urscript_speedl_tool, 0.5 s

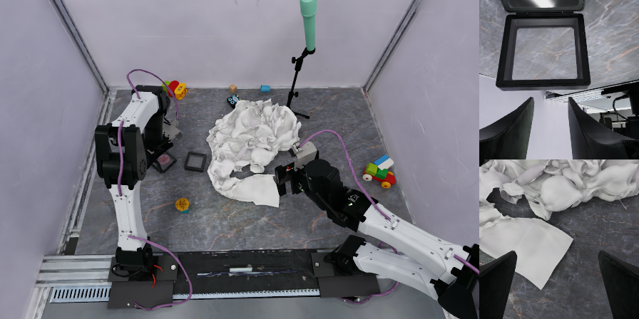R 163 737 391, -40 45 80, 89 -1 45, 86. L -302 810 461, -21 93 -30, 79 -2 -62, 35. Camera 902, 2 86 51, 100 -2 0

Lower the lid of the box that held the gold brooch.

speedl(in_tool([0.000, 0.000, 0.000, 0.00, 0.00, 0.00]), a=5) # right
rq_move(0) # right
speedl(in_tool([0.001, 0.000, 0.002, 0.01, 0.00, 0.00]), a=5) # left
rq_move(153) # left
